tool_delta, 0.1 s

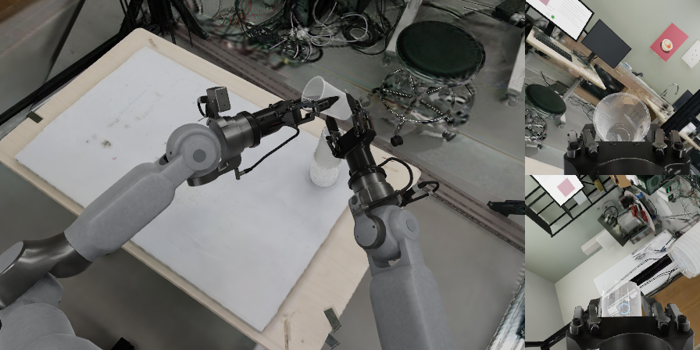R 155 713 615, -22 -5 97, -56 82 -9, 55. L 126 691 607, 84 13 53, 48 -65 -59, 65. Camera 1004, 0 85 53, 100 0 0

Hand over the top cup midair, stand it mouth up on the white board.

R500500500500500500498 L503500500500501500498
